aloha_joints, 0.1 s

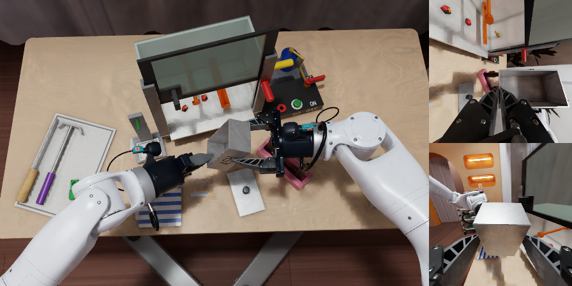R joints -52 -39 38 -83 58 -1 62, 424 -53 236, 6 99 -12, 99 -7 -9, 66. L joints 72 -39 -50 -112 -133 24 19, 411 2 184, 41 -83 -38, 6 -39 92, 2. Camera 174 7 990, 32 -2 -95, -5 -100 0
[1.255, -0.679, -0.865, -1.952, -2.315, 0.421, 0.339, 0.03, -0.899, -0.683, 0.657, -1.449, 1.006, -0.023, 1.086, 0.80]

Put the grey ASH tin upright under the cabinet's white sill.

[1.255, -0.679, -0.865, -1.950, -2.316, 0.424, 0.337, 0.00, -0.899, -0.683, 0.657, -1.449, 1.006, -0.023, 1.086, 0.67]
